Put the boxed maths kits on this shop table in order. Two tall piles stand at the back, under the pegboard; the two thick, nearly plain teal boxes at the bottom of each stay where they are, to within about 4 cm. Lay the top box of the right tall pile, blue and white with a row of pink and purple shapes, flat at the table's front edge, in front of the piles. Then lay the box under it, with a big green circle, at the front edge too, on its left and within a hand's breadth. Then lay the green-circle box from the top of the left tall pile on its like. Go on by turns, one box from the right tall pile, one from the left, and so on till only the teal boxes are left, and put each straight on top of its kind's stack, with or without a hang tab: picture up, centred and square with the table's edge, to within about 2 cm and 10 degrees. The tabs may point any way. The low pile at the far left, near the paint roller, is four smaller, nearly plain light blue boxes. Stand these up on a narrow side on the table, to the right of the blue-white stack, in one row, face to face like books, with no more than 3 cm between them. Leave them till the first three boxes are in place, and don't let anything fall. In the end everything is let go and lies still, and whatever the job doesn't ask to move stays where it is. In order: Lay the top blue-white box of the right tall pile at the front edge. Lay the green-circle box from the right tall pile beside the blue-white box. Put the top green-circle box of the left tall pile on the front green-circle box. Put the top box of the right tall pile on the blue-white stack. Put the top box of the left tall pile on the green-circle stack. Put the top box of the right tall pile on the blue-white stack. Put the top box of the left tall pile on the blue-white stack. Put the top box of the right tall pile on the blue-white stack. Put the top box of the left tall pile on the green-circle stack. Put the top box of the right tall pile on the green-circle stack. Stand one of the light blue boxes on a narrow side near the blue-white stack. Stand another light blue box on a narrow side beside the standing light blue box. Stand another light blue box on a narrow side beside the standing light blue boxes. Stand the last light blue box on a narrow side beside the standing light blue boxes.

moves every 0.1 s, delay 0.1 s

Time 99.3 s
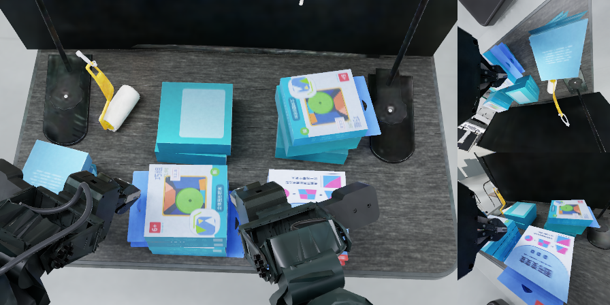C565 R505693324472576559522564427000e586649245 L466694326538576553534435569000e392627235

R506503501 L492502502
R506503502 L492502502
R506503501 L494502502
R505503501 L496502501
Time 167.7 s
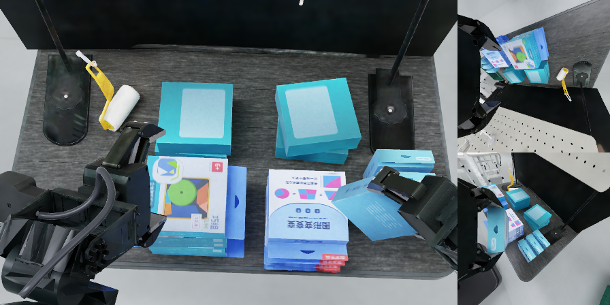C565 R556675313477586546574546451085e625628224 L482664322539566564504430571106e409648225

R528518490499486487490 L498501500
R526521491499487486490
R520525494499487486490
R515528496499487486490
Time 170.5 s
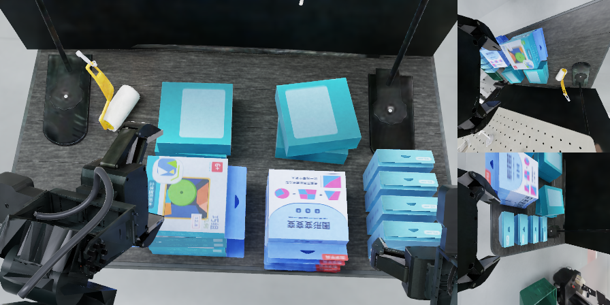C565 R568701308504578563600499495106e626629220 L481664322539567564504430571106e409648225

R497492483508499500500
R497493483
R500488492
R500490494
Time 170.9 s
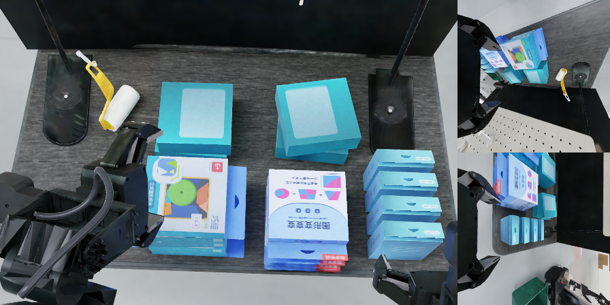C565 R568697302503571571600500496106e628626214 L481664322539567564504430571106e409648225

R500492496
R500493497
R501493497
R501493496
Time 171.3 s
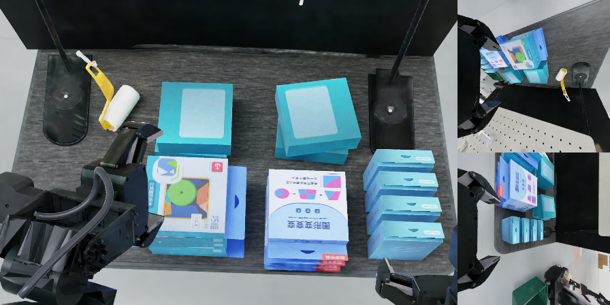C565 R568694301503571571600500496106e630623214 L481664322539567564504430571106e409648225

R500494496
R500496498
hold
hold
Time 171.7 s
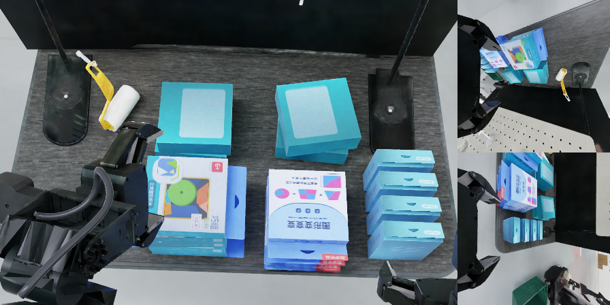C565 R567692299503571571600500496106e631622213 L481664322539567564504430571106e409648225

hold
hold
hold
hold
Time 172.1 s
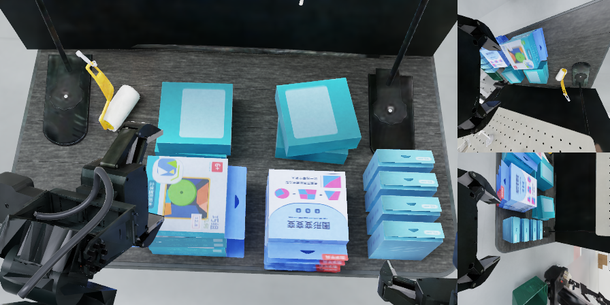C565 R568692299503571571600500496106e631622213 L481664322539567564504430571106e409648225

hold
hold
hold
hold
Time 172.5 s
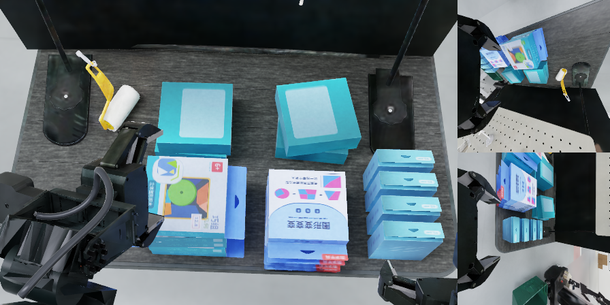C565 R568692299503571571600500496106e631622213 L481664322539567564504430571106e409648225

hold
hold
hold
hold
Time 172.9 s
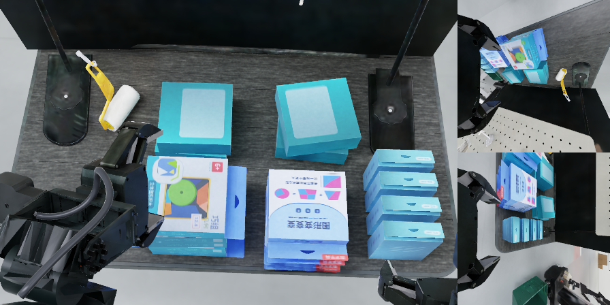C565 R568692299503571571600500496106e631622213 L481664322539567564504430571106e409648225

done
